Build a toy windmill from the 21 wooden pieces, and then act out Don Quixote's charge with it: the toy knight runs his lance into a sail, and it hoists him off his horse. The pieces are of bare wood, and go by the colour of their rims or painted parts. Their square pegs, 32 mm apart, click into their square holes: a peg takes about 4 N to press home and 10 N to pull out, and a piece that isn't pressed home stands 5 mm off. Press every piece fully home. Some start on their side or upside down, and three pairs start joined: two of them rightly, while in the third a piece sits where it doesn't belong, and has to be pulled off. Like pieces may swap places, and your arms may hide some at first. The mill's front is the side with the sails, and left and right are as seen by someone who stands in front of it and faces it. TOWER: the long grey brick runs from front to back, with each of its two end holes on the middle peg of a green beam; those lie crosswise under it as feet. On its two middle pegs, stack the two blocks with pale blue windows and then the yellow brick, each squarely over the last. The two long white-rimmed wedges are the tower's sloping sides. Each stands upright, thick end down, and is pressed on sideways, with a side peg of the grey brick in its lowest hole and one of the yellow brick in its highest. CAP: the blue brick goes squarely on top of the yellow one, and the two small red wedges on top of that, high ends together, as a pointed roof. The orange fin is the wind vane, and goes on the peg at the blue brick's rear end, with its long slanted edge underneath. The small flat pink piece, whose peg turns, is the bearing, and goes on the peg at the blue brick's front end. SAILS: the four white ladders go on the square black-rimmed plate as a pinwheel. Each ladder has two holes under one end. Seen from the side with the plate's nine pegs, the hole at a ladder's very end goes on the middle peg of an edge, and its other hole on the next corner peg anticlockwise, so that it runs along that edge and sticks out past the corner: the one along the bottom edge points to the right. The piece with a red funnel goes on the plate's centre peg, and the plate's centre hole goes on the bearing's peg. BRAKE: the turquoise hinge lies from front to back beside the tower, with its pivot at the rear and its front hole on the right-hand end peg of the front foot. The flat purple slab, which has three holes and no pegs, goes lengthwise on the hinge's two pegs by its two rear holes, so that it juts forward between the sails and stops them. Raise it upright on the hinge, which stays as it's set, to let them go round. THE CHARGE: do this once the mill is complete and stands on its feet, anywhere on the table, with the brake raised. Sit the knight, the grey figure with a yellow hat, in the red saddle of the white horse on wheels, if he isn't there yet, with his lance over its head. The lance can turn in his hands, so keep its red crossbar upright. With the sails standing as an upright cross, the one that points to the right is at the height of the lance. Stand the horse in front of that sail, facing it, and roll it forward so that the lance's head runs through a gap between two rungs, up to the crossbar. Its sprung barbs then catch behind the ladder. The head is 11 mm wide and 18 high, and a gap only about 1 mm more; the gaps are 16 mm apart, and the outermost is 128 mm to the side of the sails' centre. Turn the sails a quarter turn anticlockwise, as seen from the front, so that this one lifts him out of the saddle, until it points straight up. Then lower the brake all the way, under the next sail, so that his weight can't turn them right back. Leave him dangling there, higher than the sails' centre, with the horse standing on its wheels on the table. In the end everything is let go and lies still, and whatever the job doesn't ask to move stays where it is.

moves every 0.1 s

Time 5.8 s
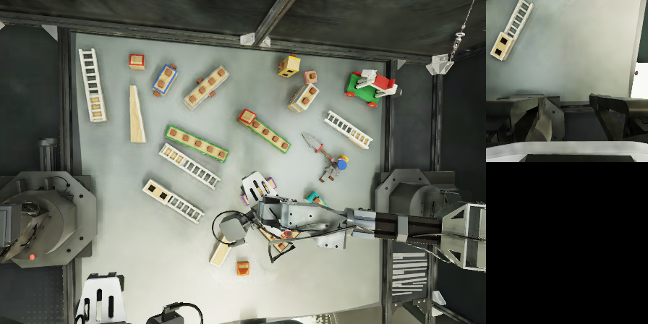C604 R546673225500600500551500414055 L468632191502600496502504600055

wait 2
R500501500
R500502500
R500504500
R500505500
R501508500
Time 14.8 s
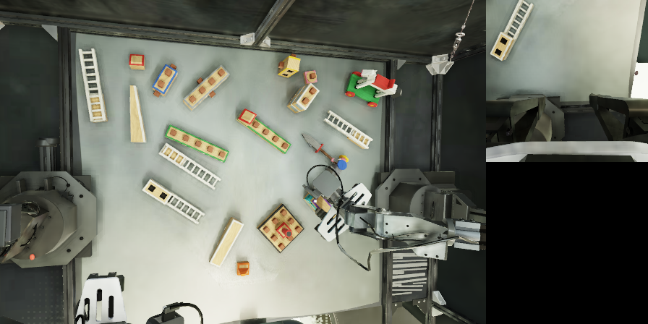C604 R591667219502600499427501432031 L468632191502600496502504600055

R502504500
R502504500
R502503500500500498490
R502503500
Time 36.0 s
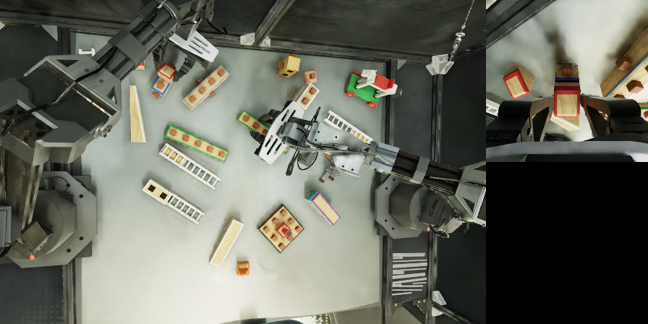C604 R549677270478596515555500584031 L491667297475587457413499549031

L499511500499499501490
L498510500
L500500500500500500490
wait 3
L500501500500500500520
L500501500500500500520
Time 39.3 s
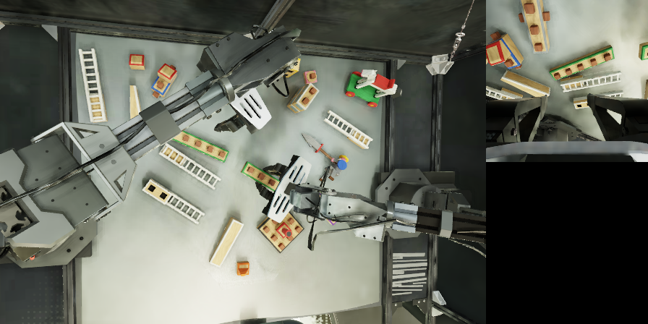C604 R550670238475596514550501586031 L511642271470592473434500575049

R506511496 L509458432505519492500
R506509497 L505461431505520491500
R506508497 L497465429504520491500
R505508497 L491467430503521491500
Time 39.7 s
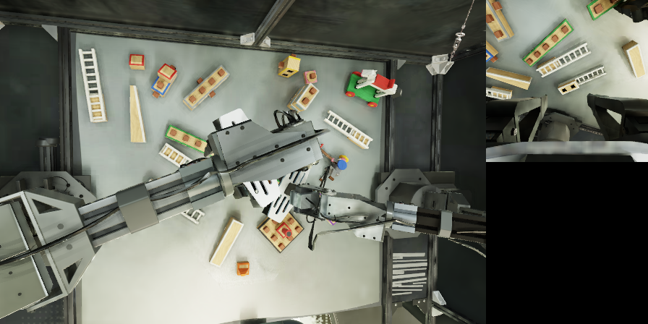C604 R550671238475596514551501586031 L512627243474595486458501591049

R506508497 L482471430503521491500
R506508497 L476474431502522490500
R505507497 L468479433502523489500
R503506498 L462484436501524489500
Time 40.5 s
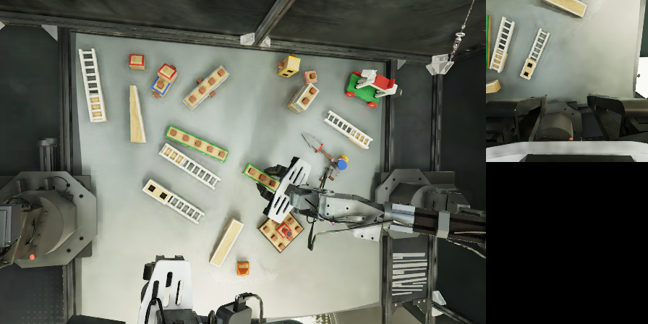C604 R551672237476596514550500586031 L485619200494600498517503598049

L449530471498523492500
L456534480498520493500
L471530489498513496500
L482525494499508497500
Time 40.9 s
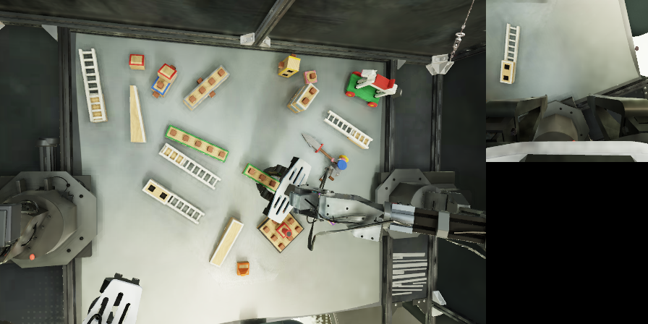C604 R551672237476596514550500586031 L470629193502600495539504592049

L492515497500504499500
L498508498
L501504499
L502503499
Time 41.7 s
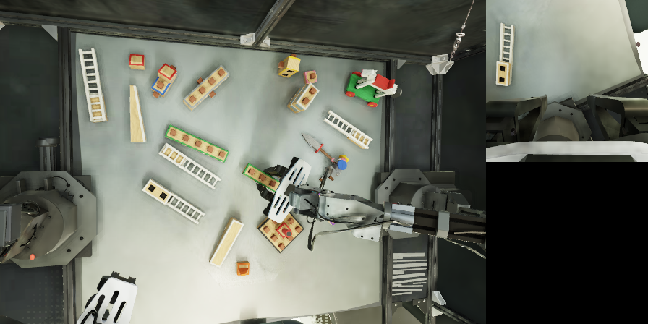C604 R551672237476596514550500586031 L469632192502600495541503591049

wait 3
R500501500
R500502501
R500505501
R501507501
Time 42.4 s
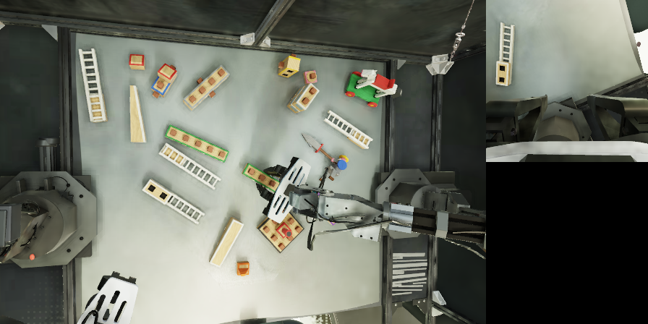C604 R551673237476596514550500586031 L469632192502600496541503591049

R500509502501501500490
R500510502
R500509501
R501508500
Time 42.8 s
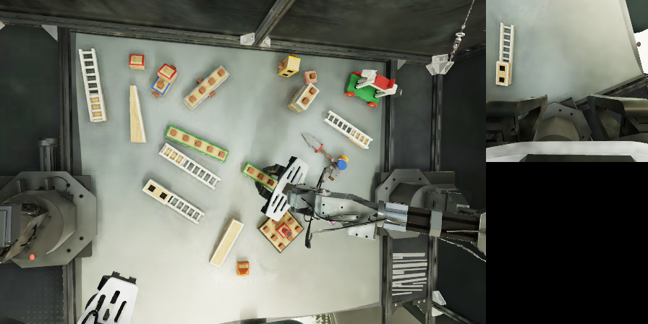C604 R551676237477596515551499586031 L469632192502600496541503591049

R500505500
R500504501
R500502500
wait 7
R500501500501500500519
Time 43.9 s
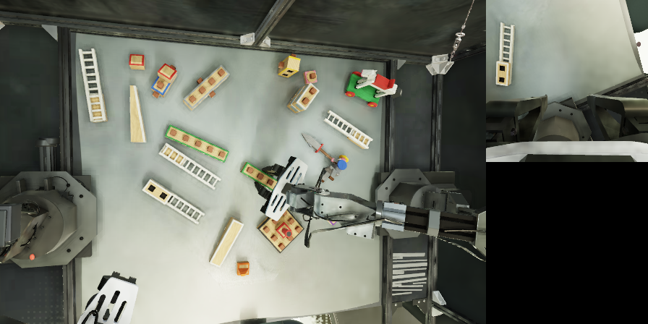C604 R551677237476596515551499586032 L469632192502600496541503591049

R500501500500500500519
R501501500500500500517
hold
hold
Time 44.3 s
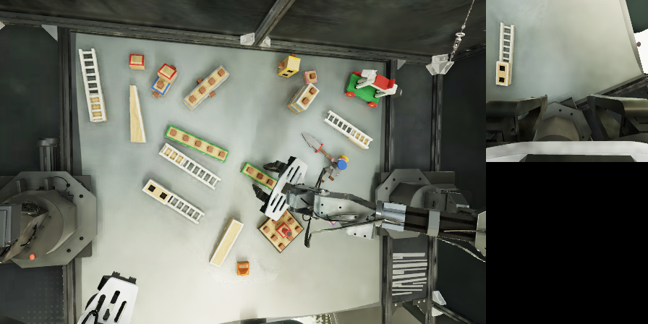C604 R551677237476596515551499586049 L469632192502600496541503591049

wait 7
R501499500
R502497499
R502492499
R502487498
R504480497
R503473496
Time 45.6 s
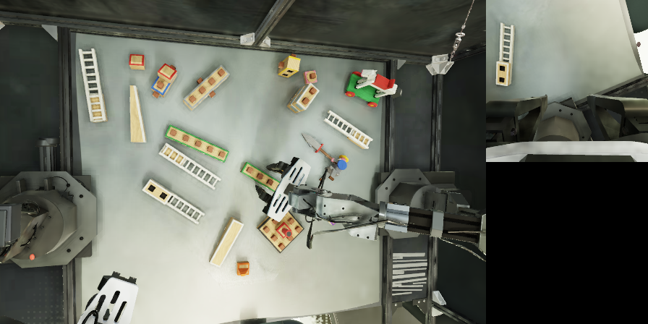C604 R553675237478596515552498586049 L469632192502600496541503591049

R502462489499501501491
R503456484498503500491
R505450471495507499494
R505447461493509498500
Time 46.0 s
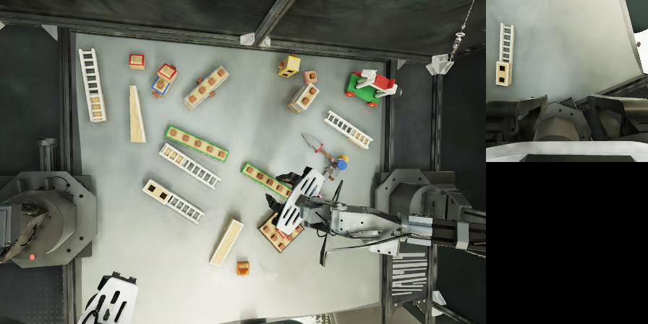C604 R557664230483598513557499582041 L469632192502600496541503591049

R510457448491512496500
R515467441491513494500
R517480443492513493500
R517488448493512493500
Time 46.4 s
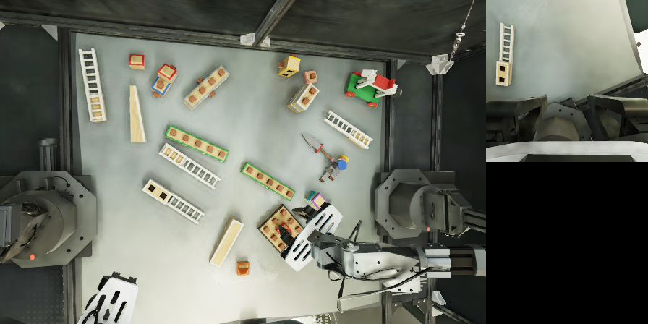C604 R563657213494600506568500573041 L469632192502600496541503591049

R512493463495508495500
R507494474496505497500
R501494487497503499500
R498494494
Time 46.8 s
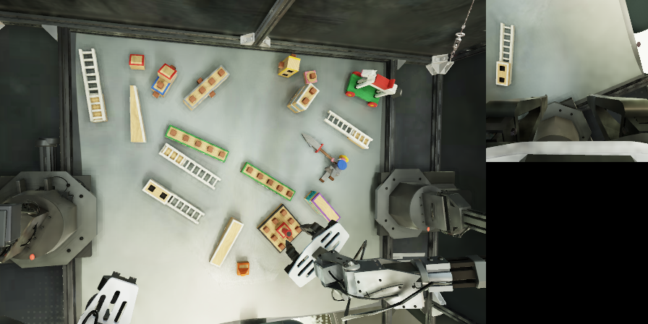C604 R568657203501600502574498568041 L469632192502600496541503591049

R496495497
R495495498
R495494499
R495494499
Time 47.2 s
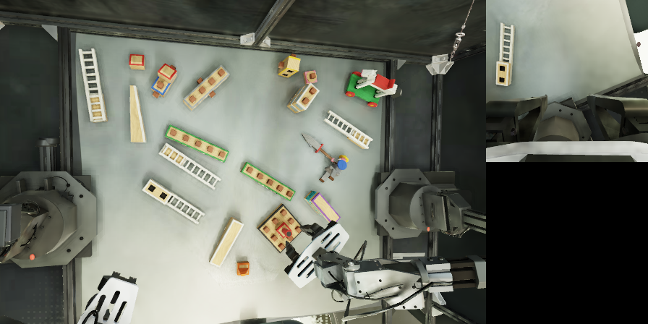C604 R567656202501600501574499567041 L469632192502600496541503591049

R497495499
R498497500
R499498500
hold
hold
hold
R499498500
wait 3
R500501500
R499503501
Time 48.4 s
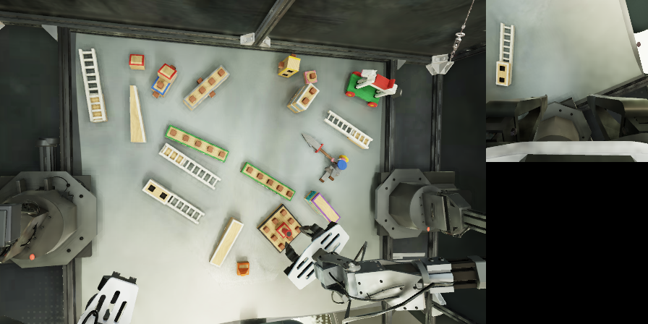C604 R567656202500600501574500567041 L469632192502600496541503591049

R499509501
R500515500
R502521500
R504526500
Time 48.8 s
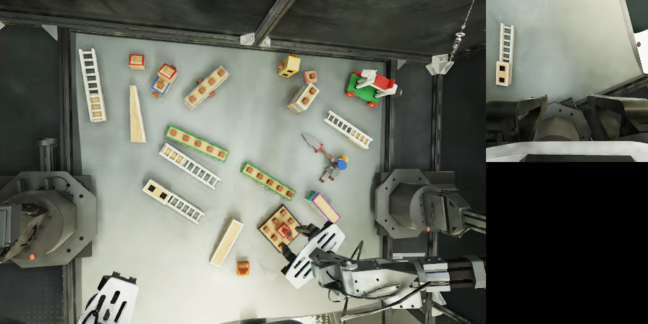C604 R565658202497600500574502567041 L469632192502600496541503591049

R505526501
R506525501
R506522501
R506520502
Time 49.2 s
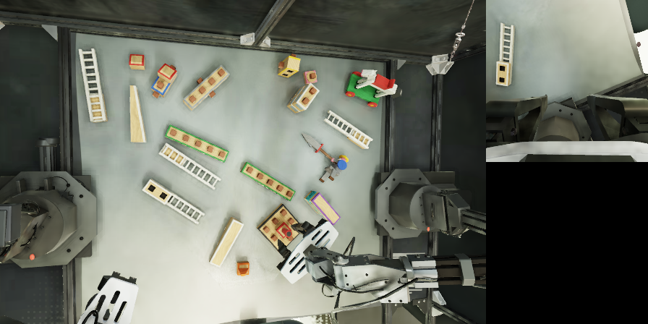C604 R565664201497600500574502567041 L469632192502600496541503591049

R507517502
R506514502
R506512501
R506510501
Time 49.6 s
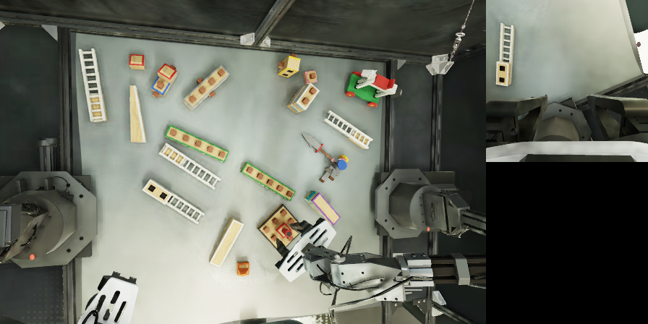C604 R565666201497600500574502567041 L469632192502600496541503591049

R507509501
R507508501
R507508501
R505506501
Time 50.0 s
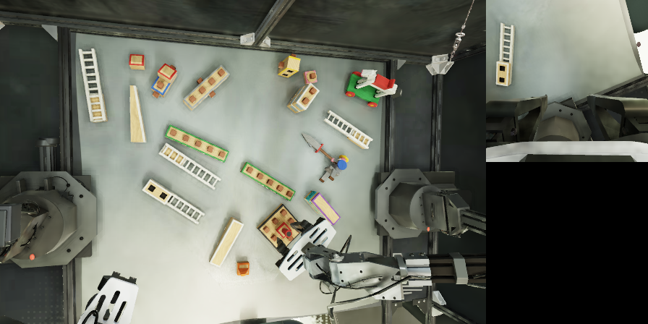C604 R566667202499600501574501567041 L469632192502600496541503591049

R503504501
R501502500
hold
hold
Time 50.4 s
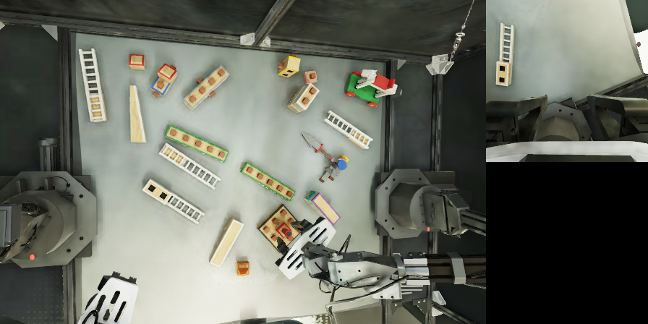C604 R566668202500600501574500567041 L469632192502600496541503591049

hold
hold
R500500500501500501460
R500500500501500500460
R500500500500500500474
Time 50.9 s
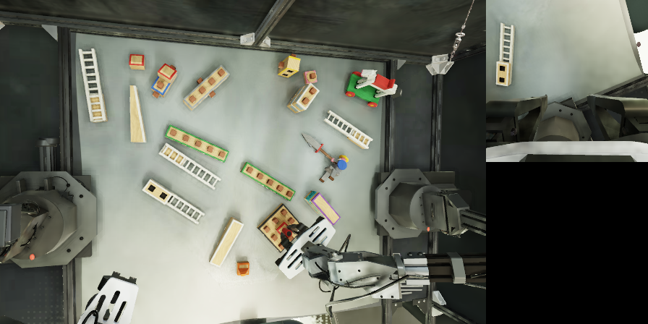C604 R566668202499600501574500567016 L469632192502600496541503591049

R500499500500500500485
R500499500500500500485
R500499500500500500485
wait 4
R500498500
R500496500
R499492500
R498488500
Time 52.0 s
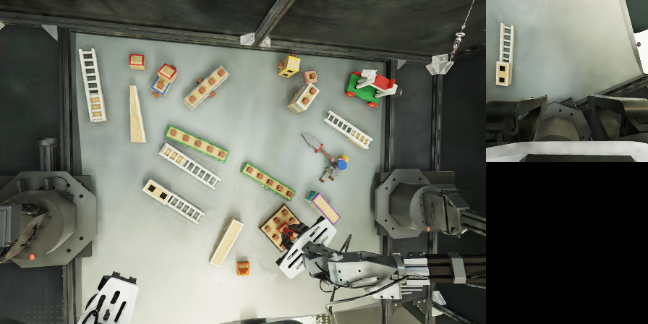C604 R567668202501600502574498567015 L469632192502600496541503591049

R493475501
R487463503
R481451513
R475444523499501503490
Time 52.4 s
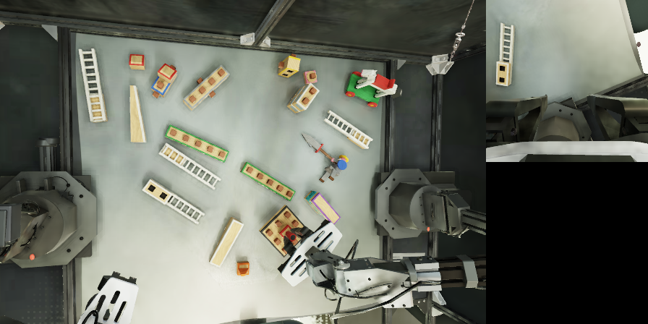C604 R564657204502600502573498568015 L469632192502600496541503591049

R471449542499502503490
R470456555500502503490
R471475568500502502490
R473491574
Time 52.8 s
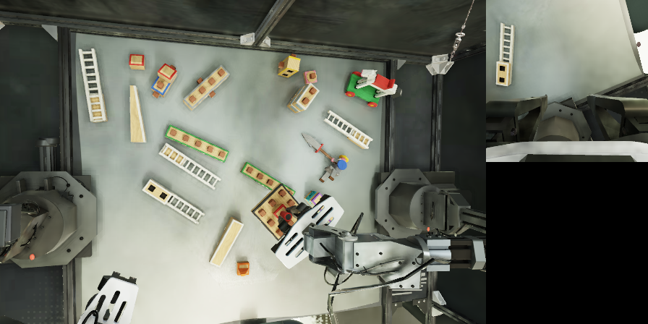C604 R555644219500600501574499567015 L469632192502600496541503591049

R477505579500503501490
R481513579500503501490
R488520579
R492523579
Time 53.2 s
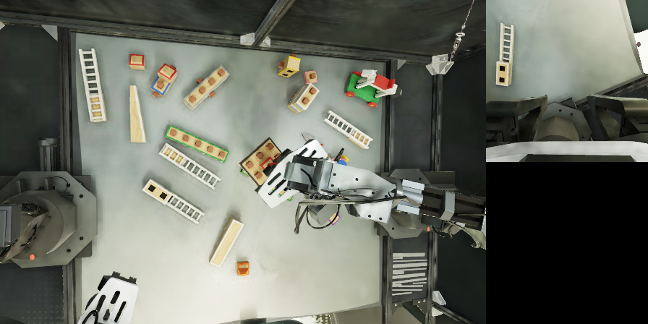C604 R549650249501600501575499566015 L469632192502600496541503591049

R497526575501502502490
R501527570501502502490
R502524556501502502490
R503521544
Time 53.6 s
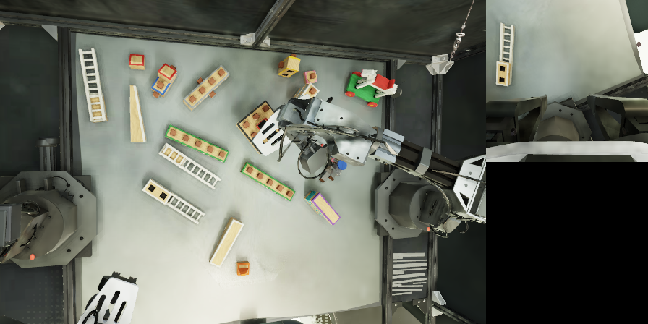C604 R550660270501600500577499564015 L469632192502600496541503591049

R500515526
R498509514
R497503508
R498499505
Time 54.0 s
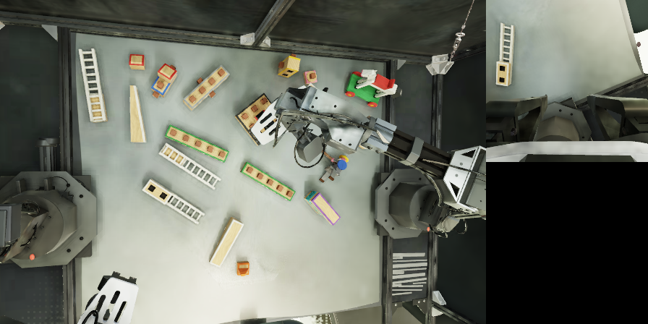C604 R550664274501600500577499564015 L469632192502600496541503591049

R498498505
R499497504
R498497505
R498497505
R499497504
R499497503
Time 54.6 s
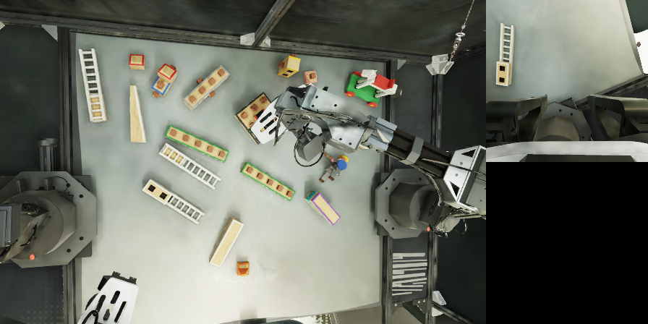C604 R550664275500600501577500564015 L469632192502600496541503591049

R500498502
R499498501
R500498501
R500498501
R499498500
hold
R500500500
R500501500
R500504500
R501507500
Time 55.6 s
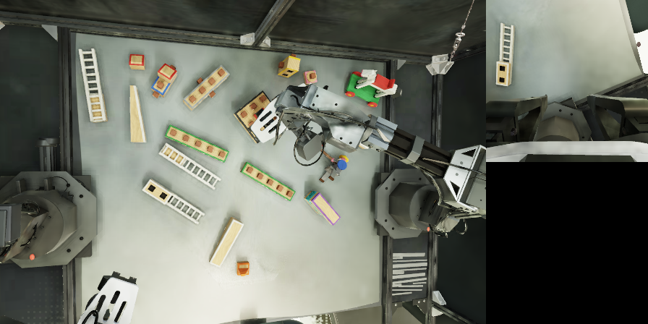C604 R549664276499600501577500564015 L469632192502600496541503591049

R502509500
R503512499
R505513499
R504513498
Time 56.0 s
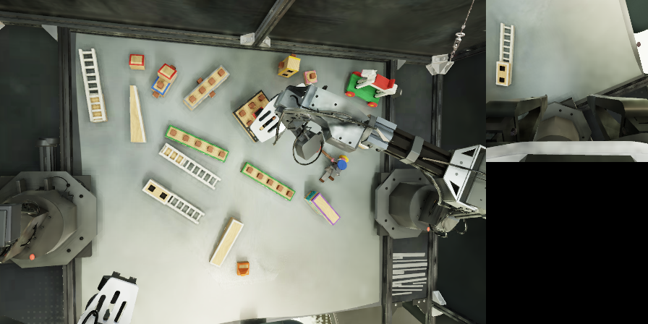C604 R549665276497600502577501564015 L469632192502600496541503591049

R505513498
R505512498
R504511497
R504510498
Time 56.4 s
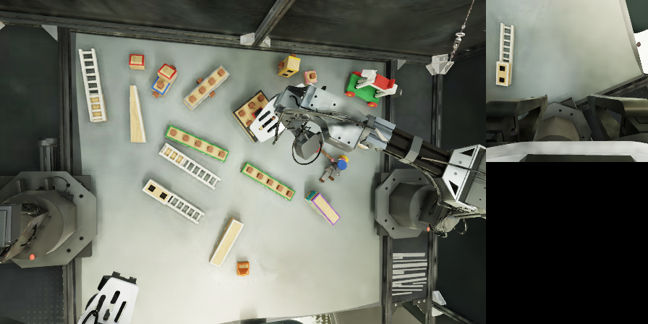C604 R549666276497600502577501564015 L469632192502600496541503591049

R504510497
R504507498
R502504499
R501502500
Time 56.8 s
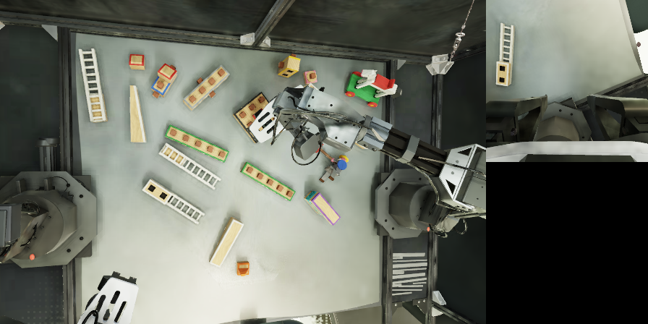C604 R550668276499600501577500564015 L469632192502600496541503591049

hold
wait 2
R500501499500500500521
R499500499500500500521
R499500499500500500516
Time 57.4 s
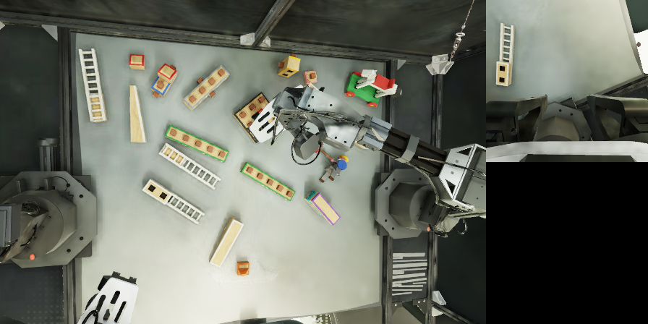C604 R550668276499600501577500564034 L469632192502600496541503591049

hold
hold
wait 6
R500498500 L507499502
R500496500 L514497504
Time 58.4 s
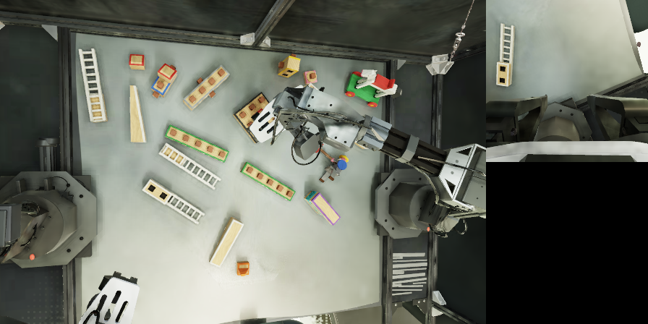C604 R550668276500600501577500564034 L470632193502600496541503591049

R500491499 L531496511
R499486500 L544497516501498500500
R498476498 L556502528
R497468495501502502500 L562506537
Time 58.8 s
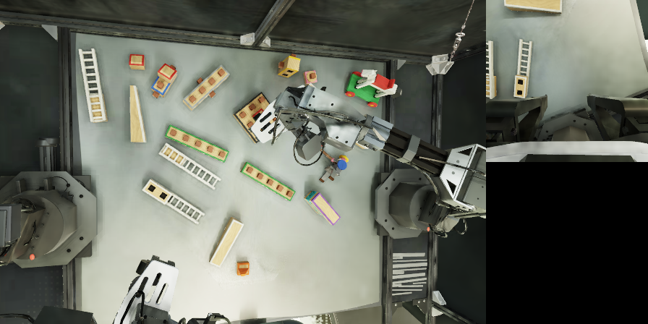C604 R552666275502600500577499564034 L485632199501600497541502591049

R500457483501506503500 L561513547501498499500
R502450472502509503500 L557519553
R507446456501512503500 L549525557
R514446445500514502500 L543528560
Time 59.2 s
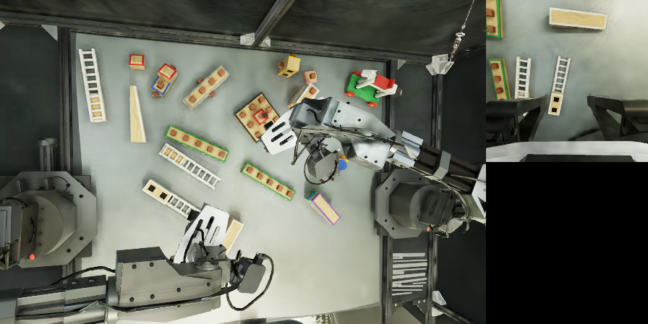C604 R554651266500600501585499552034 L504640218501600498540501592049

R521449440500516502500 L535533562501498499500
R527452438500517501500 L529536563
R534457439500519501500 L522534557
R539462440499519501500 L516532551
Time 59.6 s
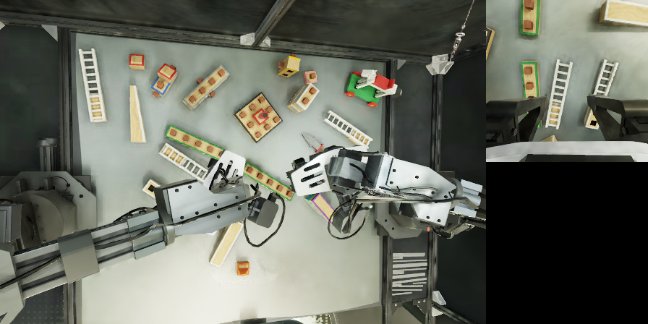C604 R564635245500600501595500530034 L513654239500600499538501592049

R546469442499520501500 L510522536
R550474443499520500500 L507515525
R556483446499520500500 L504506512
R559489450499521500500 L503500505
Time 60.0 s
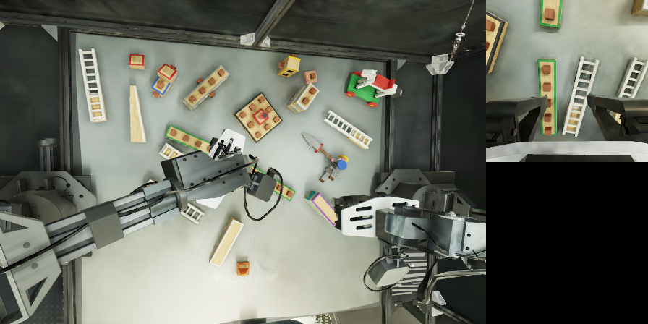C604 R582626227499600501600501502034 L515660248500600499538501593049

R563498455499522500500 L502496502
R565506459498522499500 L502495500
R560514468498520499500 L502495501
R554518474498517499500 L501496501
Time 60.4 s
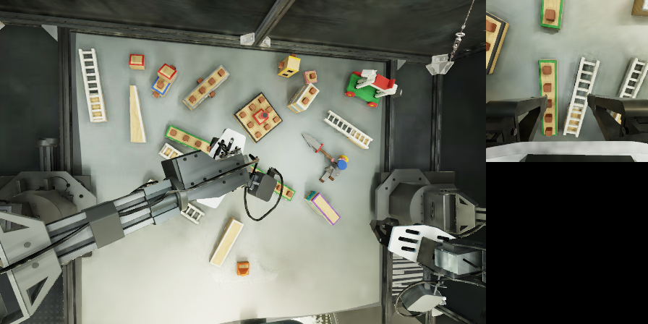C604 R604626214498600500597502475034 L515660248500600499538501592049

R539518483499512499500 L501496501
R527515488499508498500 L501496501
R513511493499504498500 L501496500
R504507496 L501497499
